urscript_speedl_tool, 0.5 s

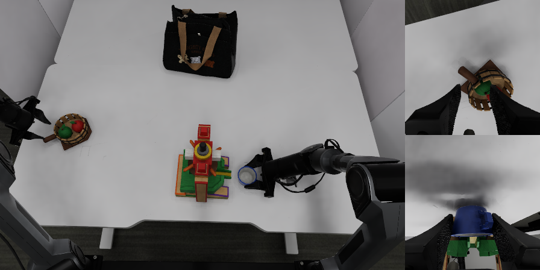R 145 819 264, -65 76 4, -5 0 -100, 57. L -496 771 402, 20 97 12, 26 -17 95, 43. Camera 848, 0 90 45, 100 0 0

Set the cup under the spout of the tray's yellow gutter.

speedl(in_tool([0.000, 0.001, 0.001, -0.01, 0.00, -0.01]), a=5) # right
rq_move(127) # right
speedl(in_tool([0.011, -0.013, 0.004, -0.05, -0.07, -0.69]), a=5) # left
rq_move(147) # left
